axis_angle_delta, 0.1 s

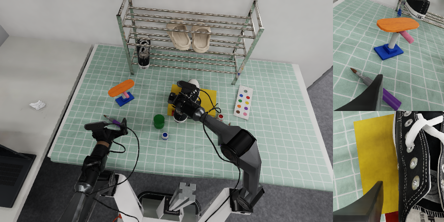R 397 -14 130, 55 -12 -83, -24 -97 -1, 99. L 230 299 157, 93 2 -37, 12 -96 26, 100. Camera -117 40 910, 50 3 -87, 11 -99 3

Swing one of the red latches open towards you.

right position: -1.1 -0.3 4.2; rotation: -0.35 -0.19 0.92 2.5; gripper: 10.0
left position: 3.4 -0.1 0.8; rotation: -0.95 -0.22 0.23 8.5
